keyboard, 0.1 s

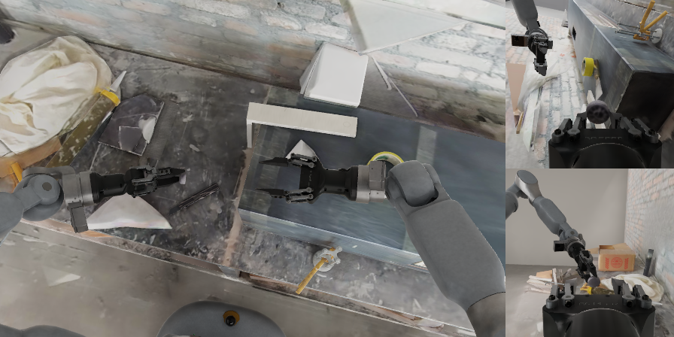R 19 878 259, -98 17 13, 13 1 99, 55. L -167 975 289, 94 27 23, -24 96 -16, 37. Camera 1327, 0 95 30, 100 0 0

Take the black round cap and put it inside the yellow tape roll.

L> d19 r13 s3 i1 e2 l4 x37
